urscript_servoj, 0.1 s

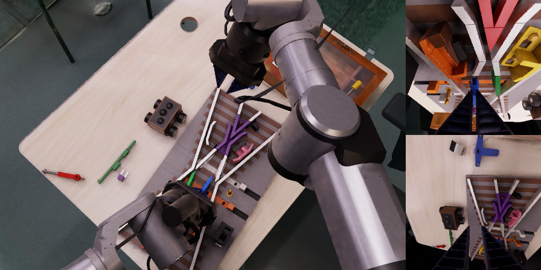R joints -84 -35 51 -2 -89 81 -48, 515 -303 155, 9 20 -98, -86 -48 -18, 22. L joints -65 16 -76 -79 46 51 -112, 353 -153 41, 20 -39 -90, 89 45 0, 7. Camera 169 -56 1024, 29 -16 -94, -48 -88 0
servoj([-1.4694, -0.6144, 0.8854, -0.0328, -1.5579, 1.4112, -0.8415]) # right
rq_move(202) # right
servoj([-1.1315, 0.2708, -1.3320, -1.3783, 0.8068, 0.8814, -1.9521]) # left
rq_move(238) # left

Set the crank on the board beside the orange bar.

servoj([-1.1294, 0.2640, -1.3356, -1.3585, 0.8151, 0.8704, -1.9399]) # left
rq_move(247) # left
